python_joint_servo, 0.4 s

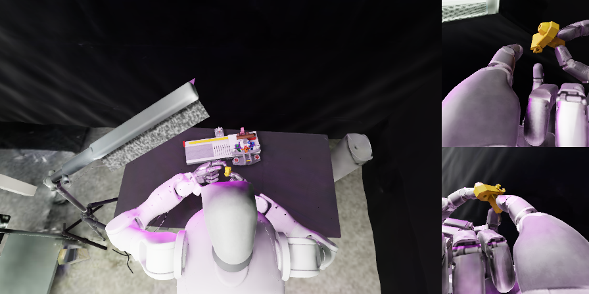R joints 13 -38 38 104 14 16 2, 352 -6 223, 33 45 83, -32 -77 55, 10, tips -40 -86 194, -40 -103 194, -26 -79 97, -5 -80 91, 14 -85 82. L joints 32 -50 32 101 -5 18 1, 375 34 240, -9 -78 62, 51 -57 -65, 31, tips -43 82 193, -43 123 194, -22 83 95, -3 85 90, 15 90 78. Camera 7 29 1301, 40 1 -91, 1 -100 -1
right.servo_j([0.220, -0.655, 0.672, 1.817, 0.253, 0.276, 0.039])
right.gripper.move(0.010)
right.move_thumb(-0.040, -0.086, 0.194)
right.move_index(-0.040, -0.103, 0.194)
right.move_middle(-0.026, -0.079, 0.097)
right.move_ring(-0.005, -0.080, 0.091)
right.move_little(0.014, -0.085, 0.082)
left.servo_j([0.558, -0.875, 0.555, 1.755, -0.096, 0.323, 0.022])
left.gripper.move(0.031)
left.move_thumb(-0.043, 0.082, 0.193)
left.move_index(-0.043, 0.123, 0.194)
left.move_middle(-0.022, 0.083, 0.095)
left.move_ring(-0.003, 0.085, 0.090)
left.move_little(0.015, 0.090, 0.078)

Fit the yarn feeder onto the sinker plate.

right.servo_j([0.151, -0.923, 0.790, 1.910, 0.455, 0.377, -0.004])
right.gripper.move(0.000)
right.move_index(-0.040, -0.102, 0.194)
left.gripper.move(0.033)
left.move_index(-0.043, 0.122, 0.194)
